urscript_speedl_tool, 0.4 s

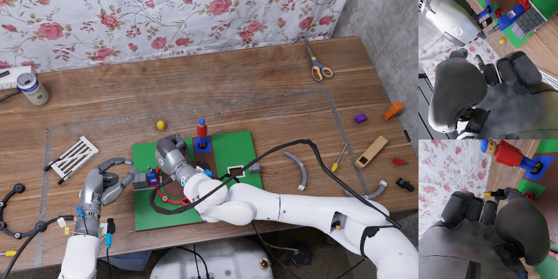R -89 909 449, 33 42 85, 87 22 -44, 14, tips -63 -154 222, -65 -184 227, -24 -140 128, -9 -151 127, 10 -155 115. L -203 817 334, 84 23 49, -54 45 71, 22, tips -65 157 207, -64 187 207, -31 151 116, -11 156 108, 6 158 101. Camera 1037, 0 89 45, 100 0 0

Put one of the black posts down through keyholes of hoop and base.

speedl(in_tool([-0.002, 0.003, 0.000, 0.00, 0.00, 0.00]), a=5) # right
rq_move(255) # right
set_thumb([0.000, 0.000, 0.000]) # right
set_index([0.000, 0.000, 0.000]) # right
set_middle([0.000, 0.000, 0.000]) # right
set_ring([0.000, 0.000, 0.000]) # right
set_little([0.000, 0.000, 0.000]) # right
speedl(in_tool([0.000, 0.000, 0.000, 0.00, 0.00, 0.00]), a=5) # left
rq_move(192) # left
set_thumb([0.000, 0.000, 0.000]) # left
set_index([0.000, 0.000, 0.000]) # left
set_middle([0.000, 0.000, 0.000]) # left
set_ring([0.000, 0.000, 0.000]) # left
set_little([0.000, 0.000, 0.000]) # left
